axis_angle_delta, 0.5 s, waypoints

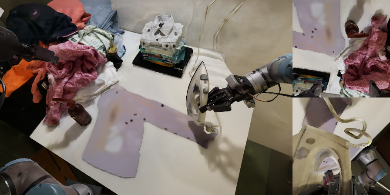R 412 -100 187, -37 81 -45, -89 -16 43, 23. L 371 406 434, 49 0 -87, 3 100 2, 88. Camera 76 -5 762, 51 19 -84, 19 -98 -10

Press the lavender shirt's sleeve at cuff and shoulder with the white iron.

right position: 0.9 -11.0 -5.3; rotation: 0.18 -0.98 0.03 32.2; gripper: 0.0
